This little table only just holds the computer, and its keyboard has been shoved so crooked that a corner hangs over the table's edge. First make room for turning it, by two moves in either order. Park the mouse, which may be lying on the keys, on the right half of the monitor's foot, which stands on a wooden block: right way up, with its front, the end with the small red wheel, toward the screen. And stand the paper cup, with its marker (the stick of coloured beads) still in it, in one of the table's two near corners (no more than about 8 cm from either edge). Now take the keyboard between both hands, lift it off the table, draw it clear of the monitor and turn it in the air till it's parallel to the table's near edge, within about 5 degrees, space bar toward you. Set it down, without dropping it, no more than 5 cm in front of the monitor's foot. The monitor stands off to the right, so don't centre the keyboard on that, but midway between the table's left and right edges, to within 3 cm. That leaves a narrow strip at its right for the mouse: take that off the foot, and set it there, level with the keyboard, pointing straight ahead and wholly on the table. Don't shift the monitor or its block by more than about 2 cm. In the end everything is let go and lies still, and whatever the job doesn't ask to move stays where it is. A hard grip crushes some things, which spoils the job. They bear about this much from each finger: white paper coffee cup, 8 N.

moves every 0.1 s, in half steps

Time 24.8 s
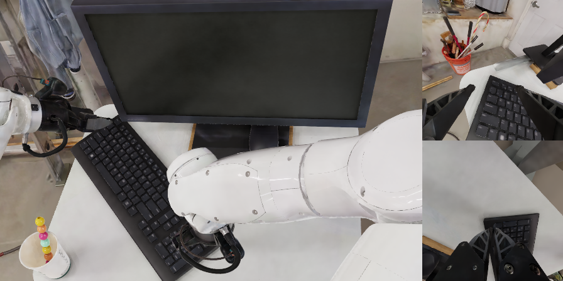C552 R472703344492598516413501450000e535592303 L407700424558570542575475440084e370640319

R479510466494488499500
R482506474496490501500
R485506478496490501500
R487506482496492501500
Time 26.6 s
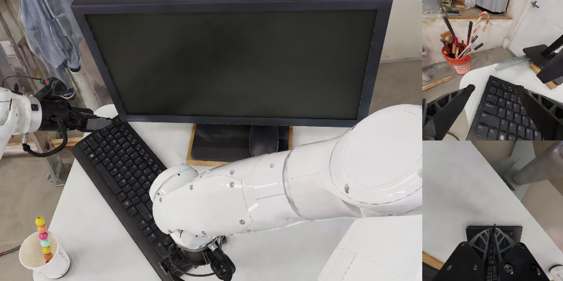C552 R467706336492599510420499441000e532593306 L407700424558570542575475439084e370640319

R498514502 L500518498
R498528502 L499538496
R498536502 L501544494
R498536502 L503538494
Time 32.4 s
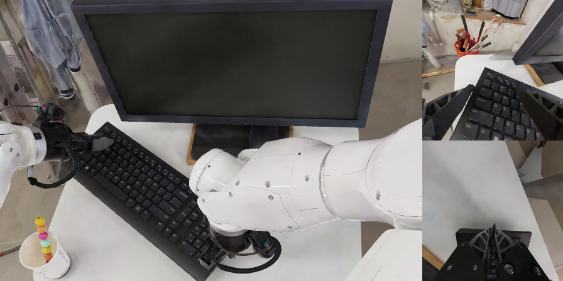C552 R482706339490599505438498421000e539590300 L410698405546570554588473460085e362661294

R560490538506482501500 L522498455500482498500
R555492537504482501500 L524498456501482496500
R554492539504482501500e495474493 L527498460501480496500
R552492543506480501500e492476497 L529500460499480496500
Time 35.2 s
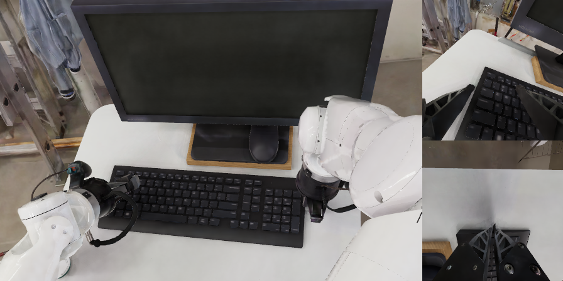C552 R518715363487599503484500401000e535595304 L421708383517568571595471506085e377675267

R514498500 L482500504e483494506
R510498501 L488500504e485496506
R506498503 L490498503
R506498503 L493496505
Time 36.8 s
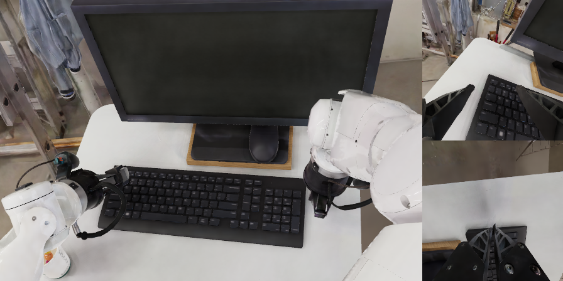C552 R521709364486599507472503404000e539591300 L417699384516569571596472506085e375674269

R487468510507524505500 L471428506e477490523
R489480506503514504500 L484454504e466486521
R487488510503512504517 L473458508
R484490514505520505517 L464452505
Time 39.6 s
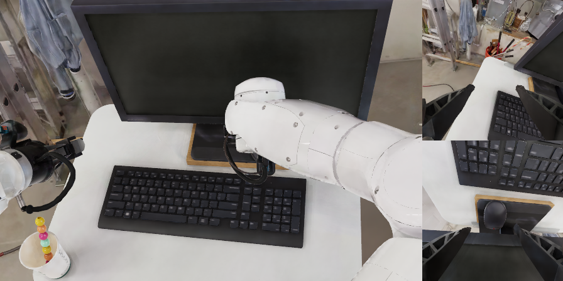C552 R500691395502586551400499507084e539600302 L403677386516568571596472506085e350659280

R487500512503510504500
R489500508500506502500
R492502501
R494502499
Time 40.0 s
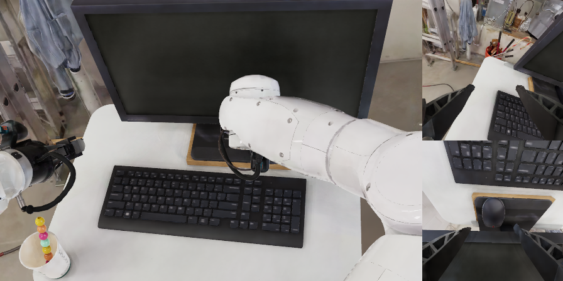C552 R499691396504586551401498511084e538600303 L403677386516568571596471506085e350659280

R496504499
R494504499
R496502499
hold
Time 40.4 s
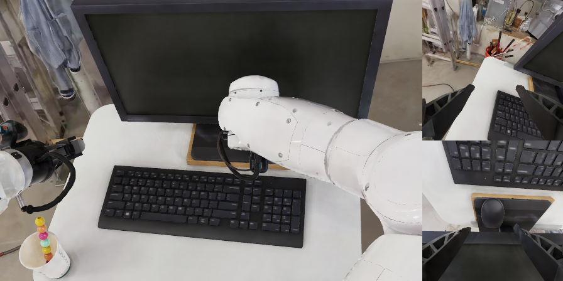C552 R499691396503586551401498511084e537601303 L403677386516568571596471506085e349659280

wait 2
R501514508
R502528516
R503542522
R505548524
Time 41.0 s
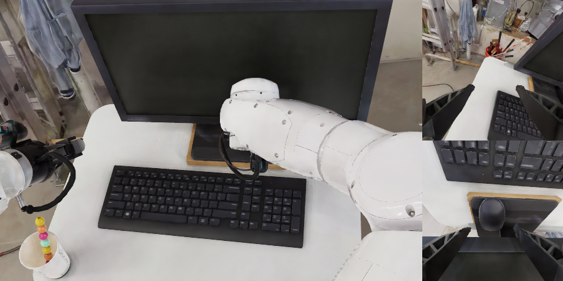C552 R499697400503586551401497510084e535604306 L403677386516568571596471506085e349659280

R505546520
R504538514
R503532510
R503528508
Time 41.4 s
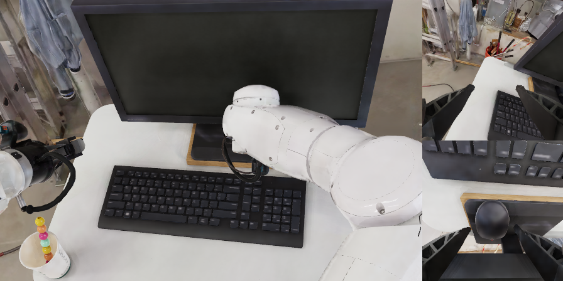C552 R499704403503586551401497511084e531608308 L403677386516568571596471506085e349659280

R503516504502502500494
R502506502502502500494
R502502500500500498487
R502502500500500498487
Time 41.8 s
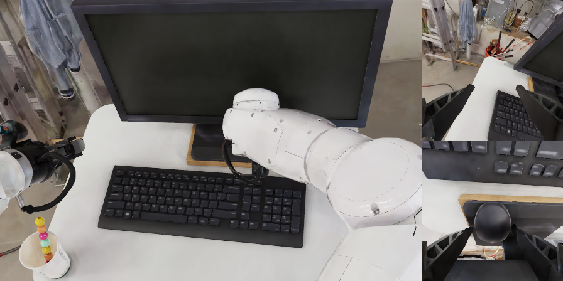C552 R499705403504586551401497511071e531609308 L403677386516568571596471506085e349659280

R502502500500500500487
R502500500500500500487
R502500500500500500487
R502500502500500500487
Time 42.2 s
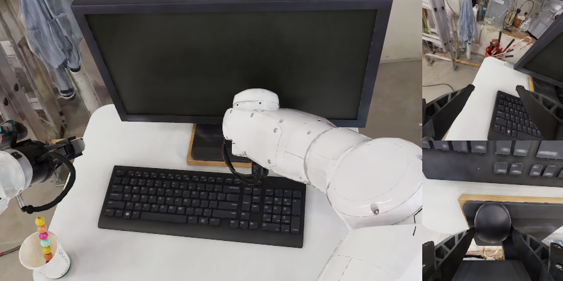C552 R499705403504586551401497511061e531609308 L403677386516568571596471506085e349659280

R502500502500500500494
R502500500500500500494
R500488484500500500494
R498476468500500500504
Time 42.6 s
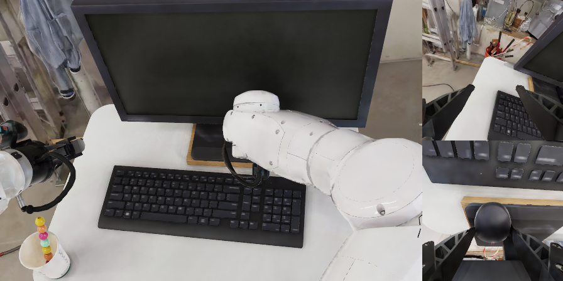C552 R499705400504586551401498511061e532608308 L403677386516568571596471506085e349659280

R496476472
R497484480
R498490484
R498492488
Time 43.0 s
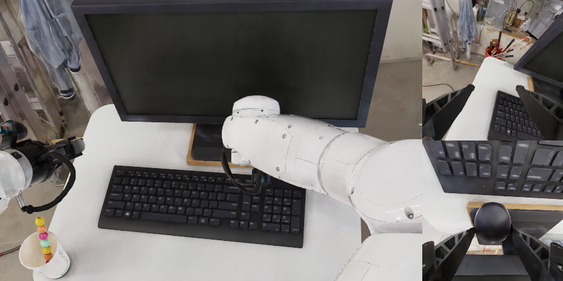C552 R499702396504586551401498511061e536606305 L403677386516568571596471506085e349659280

R498492488
R500492488
R499492490
R499494496
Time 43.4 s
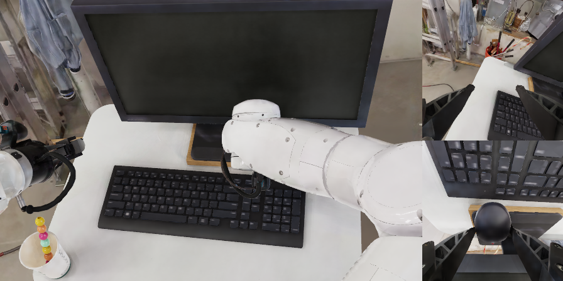C552 R499702394504586551401498511061e537605304 L403677386516568571596471506085e349659280

R500496500e505506495
R500496502
R496498501
hold
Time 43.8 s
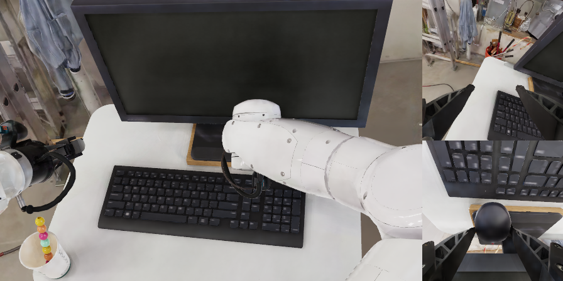C552 R499701394504586551401498511061e538606303 L403677386516568571596471506085e349659280

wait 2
R508498481
R519500459
R535500447
R543500444
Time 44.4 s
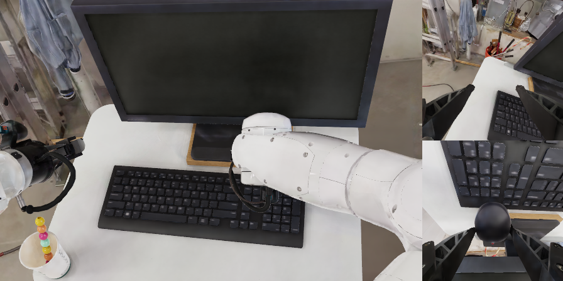C552 R503702385503586551401497511061e544605298 L403677386516568571596471506085e349659280

R543500448
R546502451
R552502453
R552502455500504500500
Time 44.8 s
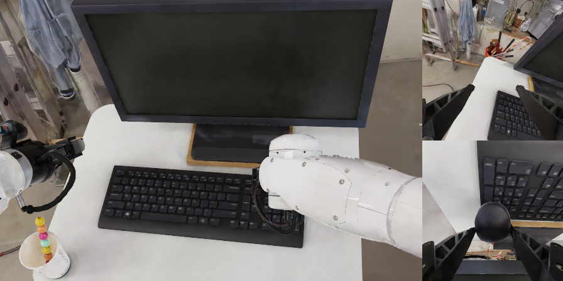C552 R513702375504586551401497512061e553604287 L403677386516568571596471506085e349659280

R552502453
R552502453
R552504453e534514435
R550508455e530516435
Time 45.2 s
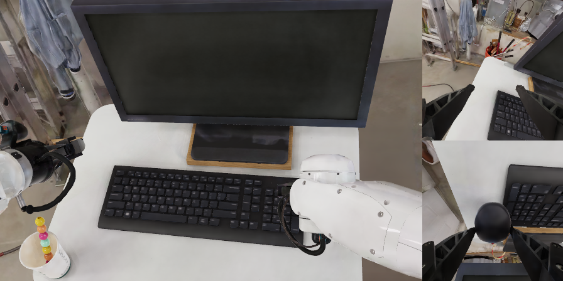C552 R524703366504586551401498512061e559605276 L403677386516568571596471506085e349659280

R543514458
R537516461
R523508477
R511516490
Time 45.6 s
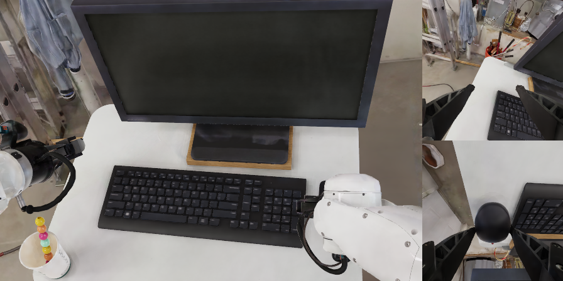C552 R530706360504586551401497513061e562607268 L403677386516568571596471506085e349659280

R502524500
R503530496
R501524496
R502520498
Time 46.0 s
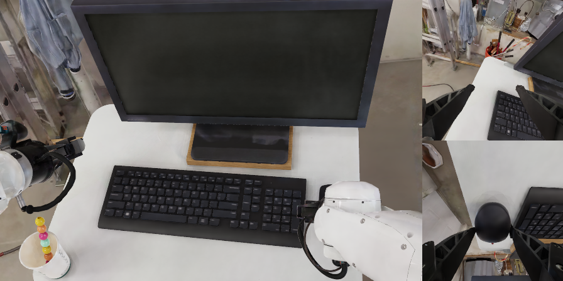C552 R530710359504586551401497513061e562608269 L403677386516568571596471506085e349659280

R502512500
R502512500
R502516500
R502518498
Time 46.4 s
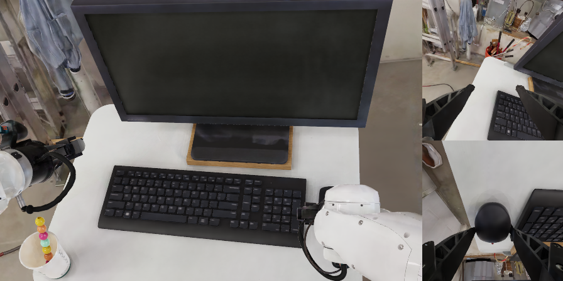C552 R530712360504586551401497513061e561609271 L403677386516568571596471506085e349659280

R502516498
R500508500500500500515
R500504500500500500515
R500502500500500500510
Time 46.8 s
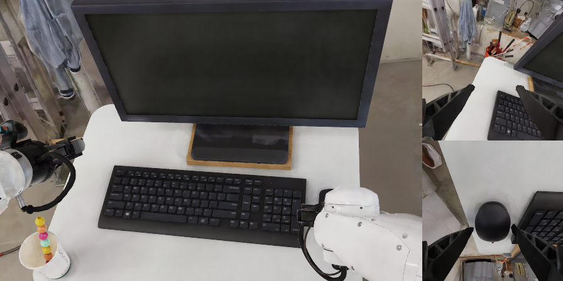C552 R530713360504586551401497513074e561609271 L403677386516568571596471506085e349659280

hold
hold
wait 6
R501482494
R500464488
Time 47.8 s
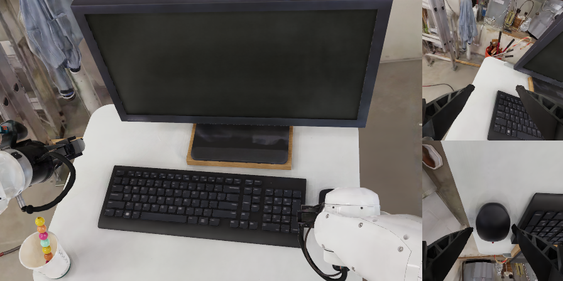C552 R530712358504586550401497513075e562609269 L403677386516568571596471506085e349659280

R502438486
R504424481
R515414478
R523412473
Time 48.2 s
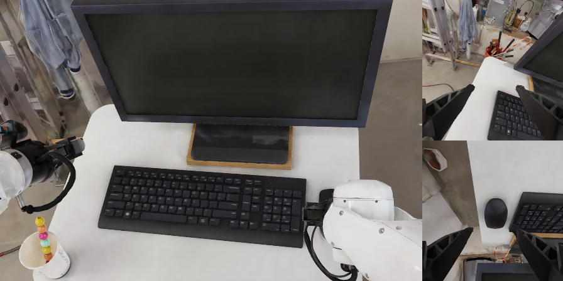C552 R532699352504587549401498512075e564607257 L403677386516568571596471506085e349659280

R523424479
R518438485
R509466495
R502484502
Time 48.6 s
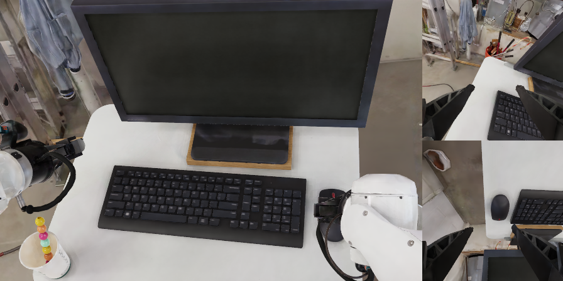C552 R535690349504586551401497513075e565609247 L403677386516568571596471506085e349659280

R498494502
R500494502
R500494502
R500496502
hold
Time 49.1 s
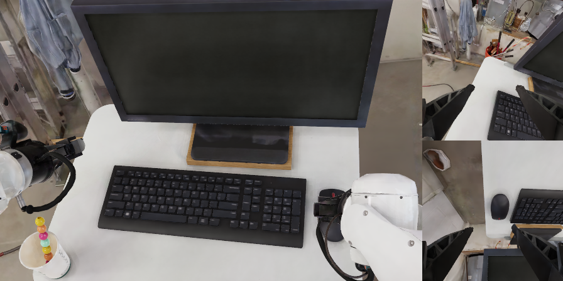C552 R535689349504586551401497513075e565609247 L403677386516568571596471506085e349659280

hold
hold
hold
hold
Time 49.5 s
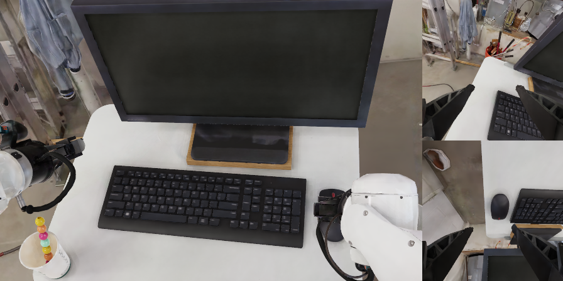C552 R535689349504586551401497513075e565609247 L403677386516568571596471506085e349659280

hold
hold
hold
hold
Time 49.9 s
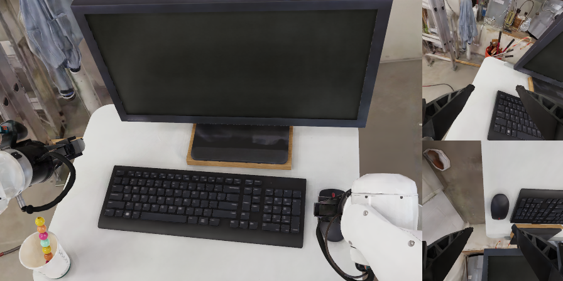C552 R535689349504586551401497513075e565609247 L403677386516568571596471506085e349659280

hold
hold
hold
hold
